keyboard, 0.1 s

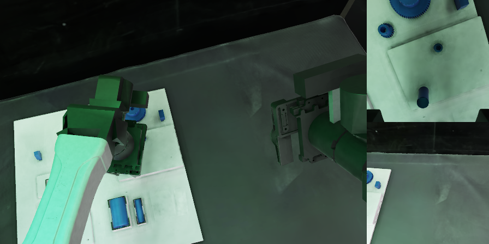R 176 520 224, -25 65 72, 95 0 33, 73. L -132 676 200, 3 98 19, 99 -1 -11, 33. Camera 757, -2 91 42, 100 2 0

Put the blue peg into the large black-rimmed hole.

L> x1
